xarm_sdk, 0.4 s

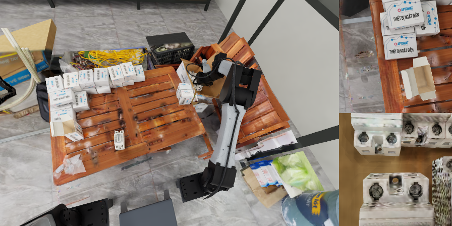R 531 -400 -90, 39 28 -88, -6 -94 -32, 30. L 276 277 306, 48 -1 -88, 0 -100 1, 98. Camera 47 -5 583, 40 -24 -88, -24 -96 15
right.set_servo_cartesian([531.4, -400.1, -90.5, -159.8, -20.7, -10.8])
right.set_gripper_position(264)
left.set_servo_cartesian([275.9, 276.6, 305.6, 179.5, -28.9, 0.2])
left.set_gripper_position(847)

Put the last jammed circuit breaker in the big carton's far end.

right.set_servo_cartesian([538.1, -389.4, -105.1, -158.2, -20.6, -11.0])
right.set_gripper_position(0)
left.set_servo_cartesian([275.9, 276.5, 305.7, 179.5, -28.9, 0.2])
left.set_gripper_position(850)
